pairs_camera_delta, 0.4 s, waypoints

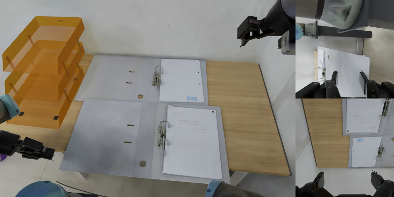R 293 -143 540, 9 17 98, -99 -6 10, 87. L -354 203 755, 89 34 29, -44 53 73, 43. Camera 774, -5 -62 -78

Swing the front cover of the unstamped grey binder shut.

L: position x=+0 y=+37 z=+40 rotation rx=-0.2 ry=+5.1 rz=-3.9 grip=+1
